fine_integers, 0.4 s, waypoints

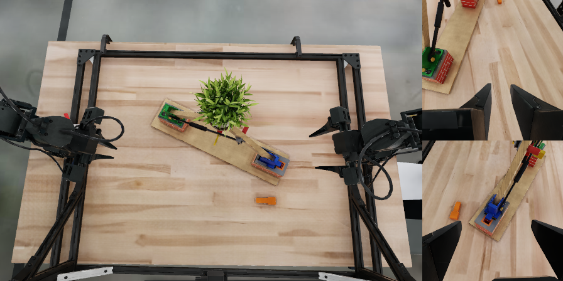R -30 -260 208, -7 70 -71, 99 14 3, 79. L -40 283 192, -13 -65 -75, -98 21 -1, 21. Camera -170 12 913, 23 1 -97, 2 -100 0
-2978,-26039,20831,-16176,-18852,-7034,7933,-3979,28315,19215,15704,-19625,6138,2074

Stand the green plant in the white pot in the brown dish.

-3556,-28483,19435,-16067,-19467,-6097,7980,-3980,28317,19199,15703,-19641,6132,2108
